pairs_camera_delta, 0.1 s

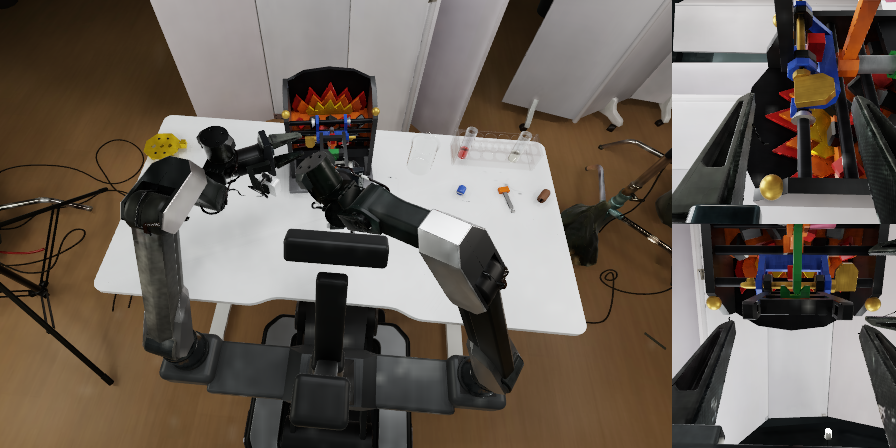R -3 -123 812, -6 -56 83, -100 3 -4, 75. L -91 -179 881, 92 -33 20, -1 50 87, 58. Camera 902, 1 -50 -87

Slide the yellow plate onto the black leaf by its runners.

R: position x=+0 y=+0 z=+0 grip=+1 | L: position x=-2 y=-1 z=-1 rotation rx=+0.1 ry=-0.1 rz=-0.1 grip=+1
